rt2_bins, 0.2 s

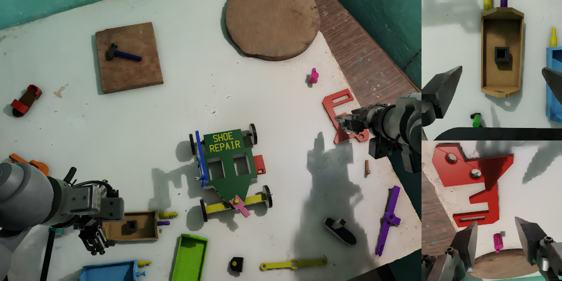R 570 -159 69, 45 21 -87, -43 90 0, 45. L 286 346 80, 4 -29 -96, -99 -11 0, 87. Camera 183 140 922, 33 2 -94, 6 -100 0

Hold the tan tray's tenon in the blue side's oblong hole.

0 128 128 128 128 128 128 129 126 130 127 134 129 127 1
